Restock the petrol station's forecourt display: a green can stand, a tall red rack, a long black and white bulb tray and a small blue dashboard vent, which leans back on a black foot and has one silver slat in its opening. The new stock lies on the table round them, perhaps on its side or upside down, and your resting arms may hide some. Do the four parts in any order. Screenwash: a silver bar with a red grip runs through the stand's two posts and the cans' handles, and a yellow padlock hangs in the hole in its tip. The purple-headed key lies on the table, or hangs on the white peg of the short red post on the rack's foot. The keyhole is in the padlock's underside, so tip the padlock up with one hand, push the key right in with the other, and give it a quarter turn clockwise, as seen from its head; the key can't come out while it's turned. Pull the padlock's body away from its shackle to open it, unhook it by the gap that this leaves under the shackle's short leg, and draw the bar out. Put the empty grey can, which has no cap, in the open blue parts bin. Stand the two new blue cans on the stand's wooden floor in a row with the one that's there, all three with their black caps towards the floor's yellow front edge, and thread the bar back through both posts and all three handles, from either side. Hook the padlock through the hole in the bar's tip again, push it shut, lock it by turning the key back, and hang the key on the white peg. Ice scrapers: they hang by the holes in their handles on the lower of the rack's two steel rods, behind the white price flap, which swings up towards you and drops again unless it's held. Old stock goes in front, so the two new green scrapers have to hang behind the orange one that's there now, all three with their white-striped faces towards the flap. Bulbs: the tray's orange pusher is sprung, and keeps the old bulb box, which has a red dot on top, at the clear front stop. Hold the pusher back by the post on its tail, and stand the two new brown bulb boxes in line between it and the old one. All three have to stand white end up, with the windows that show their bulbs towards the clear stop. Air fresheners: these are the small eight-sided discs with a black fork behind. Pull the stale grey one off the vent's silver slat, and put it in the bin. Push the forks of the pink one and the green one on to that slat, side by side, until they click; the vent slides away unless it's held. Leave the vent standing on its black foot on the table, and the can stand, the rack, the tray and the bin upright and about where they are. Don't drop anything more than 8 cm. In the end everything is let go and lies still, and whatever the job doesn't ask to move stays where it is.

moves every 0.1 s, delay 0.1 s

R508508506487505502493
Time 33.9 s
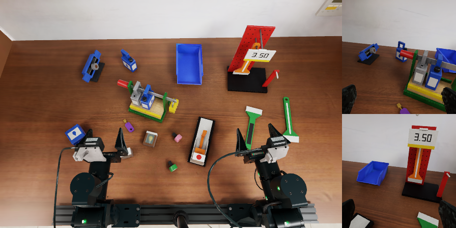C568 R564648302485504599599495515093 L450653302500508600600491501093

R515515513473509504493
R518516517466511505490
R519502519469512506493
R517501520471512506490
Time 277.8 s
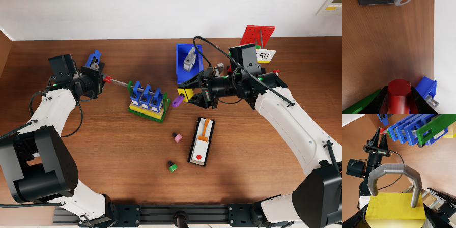C568 R510638325410543509532578447044 L438668358525570567524429566021

L515501495
L513498495
L507498495
L502497497500498502490
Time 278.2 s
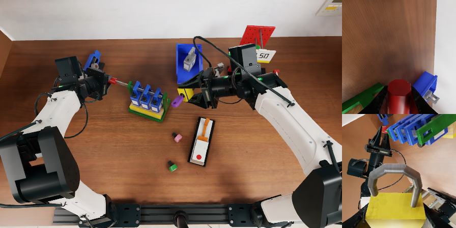C568 R510638325410543509532578447044 L443669357529570566523428566021

L498497498500498503490
L497497499500498503490
L498497498500498503490
L498497498500498503490
L498497498500498503490
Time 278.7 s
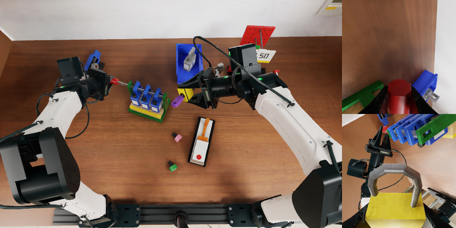C568 R510638325410543509532578447044 L444669357529570565523429566021

L498497499501498503490
L498497499501498503490
L498497499500498503490
L498497499500498503490
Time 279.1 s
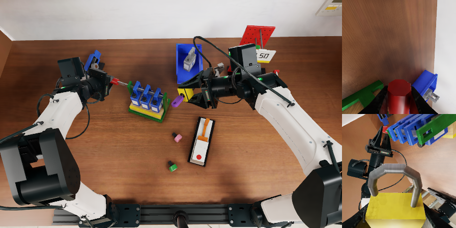C568 R510638325410543509532578447044 L444669356528570566523428566021

L499497499
L499498499
hold
L500499499
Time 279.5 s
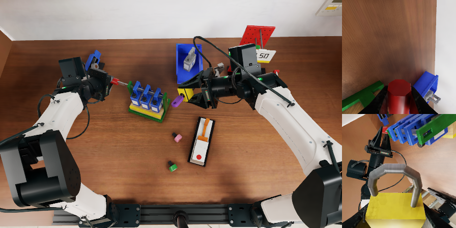C568 R510638325410543509532578447044 L444668356526570566524429566021

hold
hold
L500499499
L501499499
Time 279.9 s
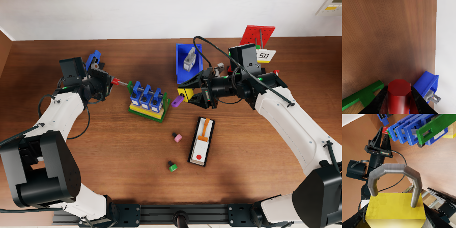C568 R510638325410543509532578447044 L445668356526570566524429566021

L503499498
L509499497
L514499495
L518499495
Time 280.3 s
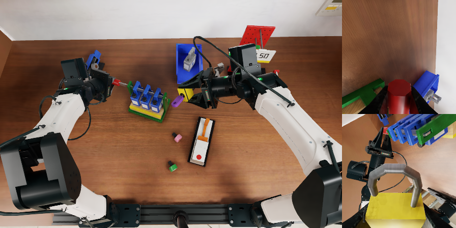C568 R510638325410543509532578447044 L446668355526571566524429567021

L518500494
L517499494
L517499494
L511500497
